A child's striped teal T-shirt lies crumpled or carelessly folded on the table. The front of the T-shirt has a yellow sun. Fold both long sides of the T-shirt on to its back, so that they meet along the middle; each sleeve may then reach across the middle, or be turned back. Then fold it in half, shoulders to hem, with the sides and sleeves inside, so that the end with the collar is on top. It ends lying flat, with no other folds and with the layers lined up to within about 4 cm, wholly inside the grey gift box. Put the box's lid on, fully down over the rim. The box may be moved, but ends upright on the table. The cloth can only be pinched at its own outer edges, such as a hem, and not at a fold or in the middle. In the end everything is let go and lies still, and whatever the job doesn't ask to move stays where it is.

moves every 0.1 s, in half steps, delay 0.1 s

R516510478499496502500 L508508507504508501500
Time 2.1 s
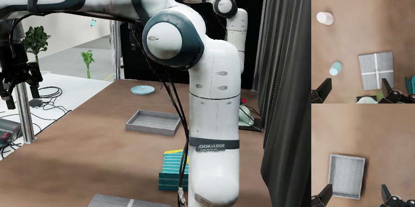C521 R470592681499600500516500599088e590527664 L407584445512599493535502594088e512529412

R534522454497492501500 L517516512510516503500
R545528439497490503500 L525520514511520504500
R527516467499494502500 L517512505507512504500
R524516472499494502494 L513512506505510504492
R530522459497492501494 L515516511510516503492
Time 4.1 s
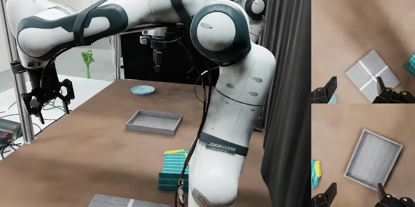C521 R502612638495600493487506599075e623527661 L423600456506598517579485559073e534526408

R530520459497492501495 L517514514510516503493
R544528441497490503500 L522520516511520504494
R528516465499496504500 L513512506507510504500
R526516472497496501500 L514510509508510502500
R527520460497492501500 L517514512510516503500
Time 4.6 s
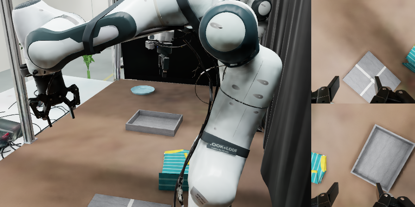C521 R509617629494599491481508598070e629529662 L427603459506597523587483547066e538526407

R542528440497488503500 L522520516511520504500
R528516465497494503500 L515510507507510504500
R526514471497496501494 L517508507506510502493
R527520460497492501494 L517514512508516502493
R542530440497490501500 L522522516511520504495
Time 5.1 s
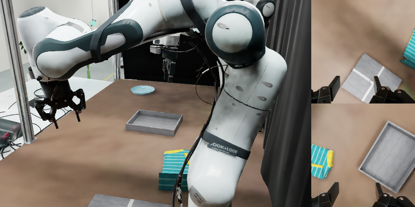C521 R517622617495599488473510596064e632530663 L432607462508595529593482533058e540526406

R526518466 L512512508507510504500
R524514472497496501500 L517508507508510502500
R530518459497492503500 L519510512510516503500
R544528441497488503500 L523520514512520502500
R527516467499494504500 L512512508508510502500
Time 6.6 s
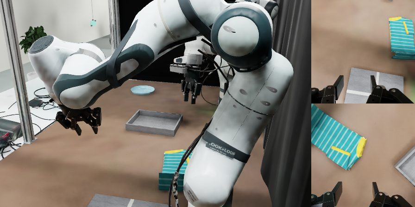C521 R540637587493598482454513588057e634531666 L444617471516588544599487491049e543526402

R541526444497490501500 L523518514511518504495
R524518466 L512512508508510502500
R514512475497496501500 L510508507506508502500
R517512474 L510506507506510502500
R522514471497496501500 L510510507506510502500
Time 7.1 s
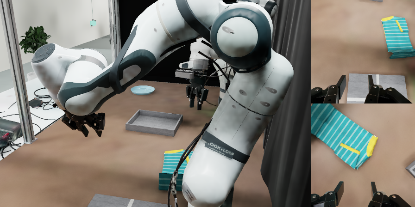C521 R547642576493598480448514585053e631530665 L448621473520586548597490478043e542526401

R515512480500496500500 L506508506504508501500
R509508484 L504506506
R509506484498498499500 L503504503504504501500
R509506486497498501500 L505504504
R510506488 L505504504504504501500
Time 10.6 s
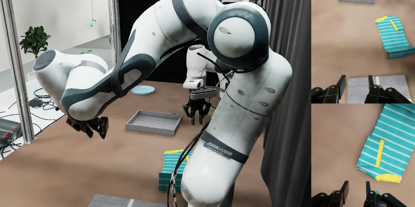C521 R547658569504599490407500464034e605526653 L450623475522584549595492470043e541526401

R494514498503462503500
R494514498503464503500
R492514498503464503500
R495514496503462503500
R495514496503462503495
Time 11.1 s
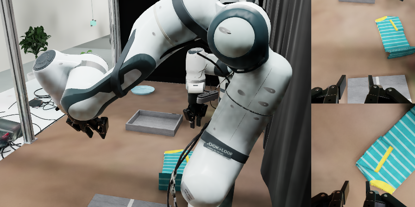C521 R546661569503600495425499434033e601526650 L450623475522584549595492470043e541526401

R493514496505462504495
R492514498505462504494
R495514496503464503500
R494520498503464503500
R492526498503462503500
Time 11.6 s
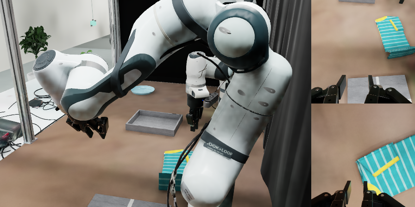C521 R544665569501600499453500412025e597527647 L450623475522584549595492470043e541526401

R491538495502476501500
R491538495500492500500
R490534497499496502500
R494526498
R496522499500498500500
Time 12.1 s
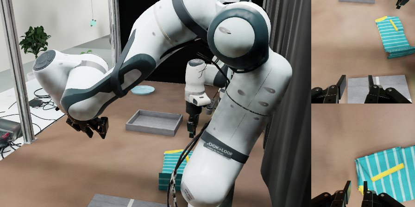C521 R542673568500600500464500407025e591529642 L450623475522584549595492470043e541526401

R496518499
R494516498500498500500
R497514497
R496516499500498500500
R496516499
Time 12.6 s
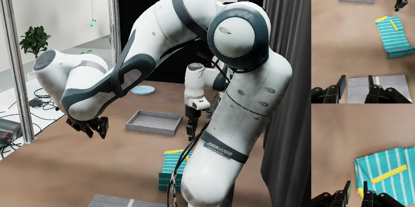C521 R542677568500600500465500406025e588530640 L450623475522584549595492470043e541526401

R496510499
hold
hold
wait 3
R500520500
R500536500
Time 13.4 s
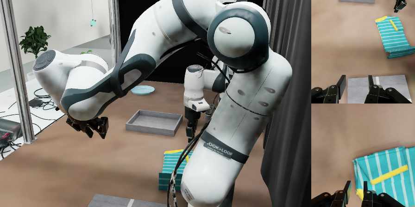C521 R541679568500600500466500406025e586531638 L450623475522584549595492470043e541526401

R499536497
R497528497
R498518499
R500522500
R498516499
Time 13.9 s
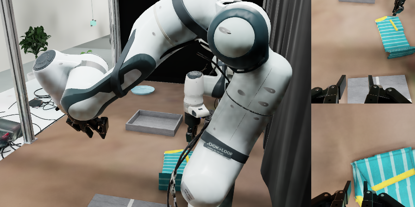C521 R542687568501600500466500406025e581534635 L450623475522584549595492470043e541526401

R499512497
R499512497
R501516498
R498516499
R498514499
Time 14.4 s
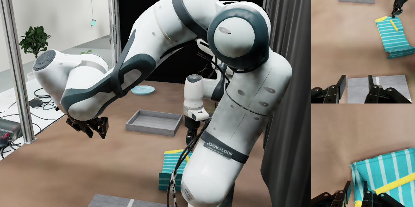C521 R542690568501600500466500406025e579535633 L450623475522584549595492470043e541526401

R498508499500498500474
R499504497500498500474
R499500497500500500477
R499500497499500502487
R500502500499500502488
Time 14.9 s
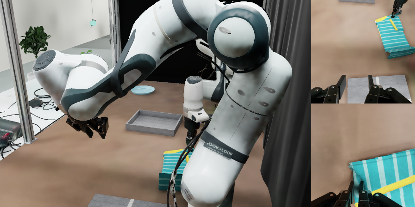C521 R541691568500600500466500406012e578536632 L450623475522584549595492470043e541526401

R500502500500500500488
hold
hold
hold
hold
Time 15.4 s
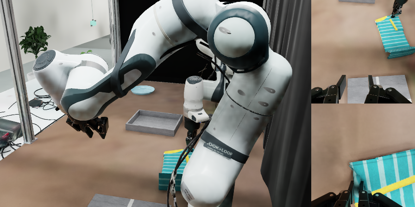C521 R541691568500600500466500406012e579535633 L450623475522584549595492470043e541526401

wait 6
R500464500
R500428500
R494400504498506499490
R491404508499514497490
R480422510496520494490
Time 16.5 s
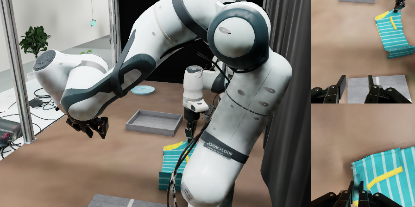C521 R540677567501600499463500407012e586531639 L450623475522584549595492470043e541526401

R470426509496526492490
R468428509494528492490
R470432509494526492490
R472434508494526494490
R472434508496528494490
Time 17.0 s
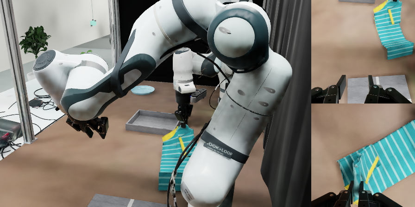C521 R531657569506600493440498420012e595527648 L450623475522584549595492470043e541526401

R470430507496528494490
R468432509494528494490
R463432511494528494490
R463430511496528494490
R464428507495528496490
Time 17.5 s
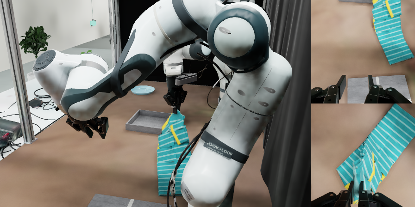C521 R522641571508599486422498437012e599526652 L450623475522584549595492470043e541526401

R462428509495528496490
R458430512495528496490
R455428511494528498490
R453426510494528498490
R455426511494528498490
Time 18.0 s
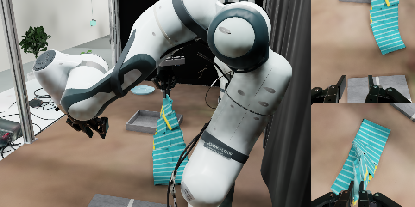C521 R509621574505597478407497463012e600526655 L450623475522584549595492470043e541526401

R452426512494528498490
R453428510496528499490
R453428510496528499490
R451428509494528498490
R446430512494528500490
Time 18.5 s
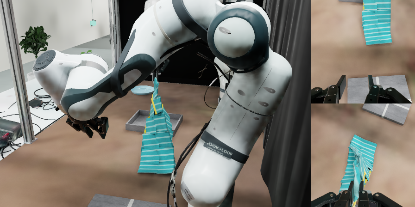C521 R495602576500596472401496488012e599526655 L450623475522584549595492470043e541526401

R446432510494528500490
R447432508494528500490
R446432510493528502490
R442434511493528502490
R442436511493528502490
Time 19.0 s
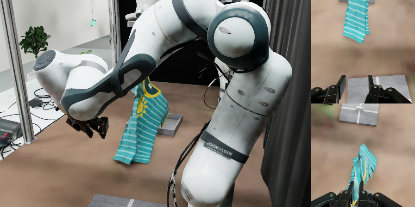C521 R482586579491594467401495513012e595527655 L450623475522584549595492470043e541526401

R440438510492528504490
R439438514492528506490
R439438512492528506490
R438440512492526504490
R436440511492526504490
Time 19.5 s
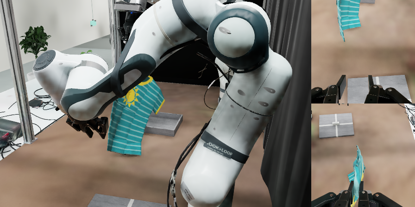C521 R464568582477590463409493540012e588528654 L450623475522584549595492470043e541526401

R438438512491528503490
R439436512490528505490
R439438512492528506490
R438438512492528504490
R438438512492528504490
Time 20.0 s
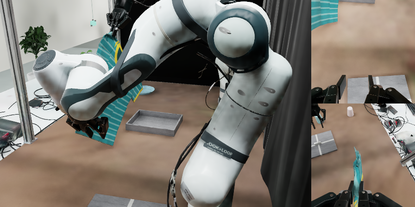C521 R447553586464585463422494563012e579531652 L450623475522584549595492470043e541526401

R464462507495516503490
R491486501
R507500498
R504496499
R504496499
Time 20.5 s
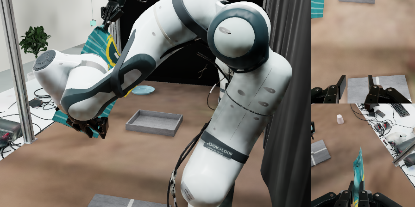C521 R442548587460584464427495568012e574533650 L450623475522584549595492470043e541526401

R504496499
R504498499
hold
hold
hold
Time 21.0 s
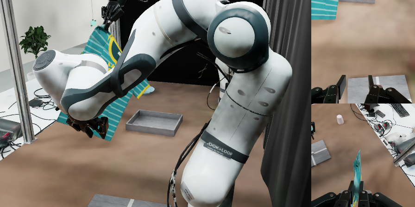C521 R442548587460584464427495568012e575532650 L450623475522584549595492470043e541526401

hold
hold
hold
hold
hold
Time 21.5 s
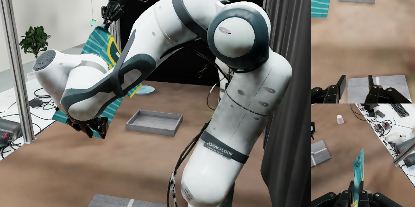C521 R442548587460584464427495568012e575532650 L450623475522584549595492470043e541526401

hold
hold
hold
hold
hold
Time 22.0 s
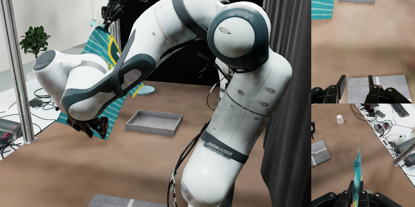C521 R442548587460584464427495568012e575532650 L450623475522584549595492470043e541526401

hold
hold
hold
hold
hold
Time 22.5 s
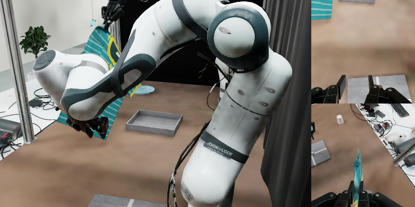C521 R442548587460584464427495568012e575532650 L450623475522584549595492470043e541526401

hold
hold
hold
hold
hold
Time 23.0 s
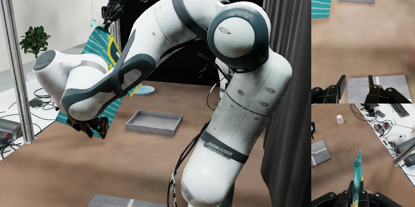C521 R442548587460584464427495568012e575532650 L450623475522584549595492470043e541526401

hold
hold
hold
hold
hold
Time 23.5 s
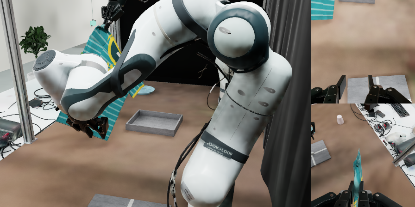C521 R442548587460584464427495568012e575532650 L450623475522584549595492470043e541526401

hold
hold
hold
hold
R514524488504498493490
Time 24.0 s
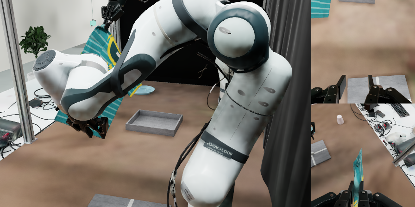C521 R442548587460584464427495568012e575532650 L450623475522584549595492470043e541526401

R529546474508498488490
R534558467509498486490
R519534481506500494490
R519534485506498494490
R528540478506498494490
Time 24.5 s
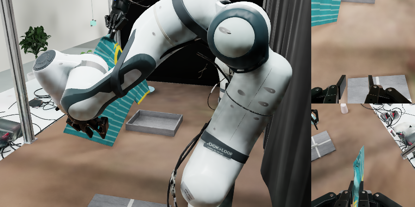C521 R449558581468589468425498567012e575532649 L450623475522584549595492470043e541526401

R538556466507498490490
R523536480504500495490
R523532482504500495490
R530538478504500495490
R541552465506498494490
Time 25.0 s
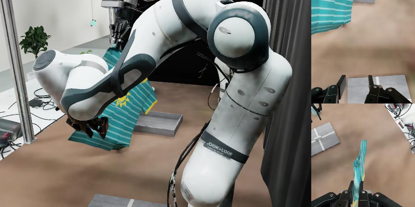C521 R458570574476593472424501565012e578532648 L450623475522584549595492470043e541526401

R522534478
R523530482
R531536476503500499490
R543550463
R523532474
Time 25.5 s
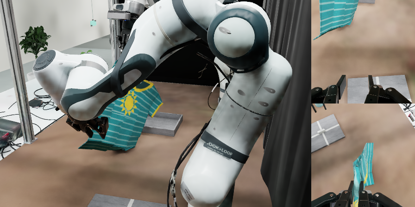C521 R467581566479594474424501565012e582530648 L450623475522584549595492470043e541526401

R521530481502502501490
R531538476503500499490
R543550463504500499490
R524534476
R523528482503500499490
